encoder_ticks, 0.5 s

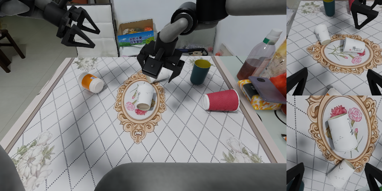R joints -94 38 -80 -105 0 -9 -67, 445 17 161, 9 14 -99, 39 91 16, 89. L joints -78 66 -66 -79 54 -5 -80, 521 226 253, 7 -79 -61, -100 -4 -6, 89. Torso joints 428. Base. Camera 62 61 452, 70 1 -72, 1 -100 0
984,2485,1143,854,2049,1949,1284,89,1156,2802,1299,1154,2668,1991,1135,89,428,0,0,2048

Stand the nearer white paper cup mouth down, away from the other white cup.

979,2388,1102,852,1944,1965,1289,89,1156,2802,1299,1154,2668,1991,1135,89,428,0,0,2048
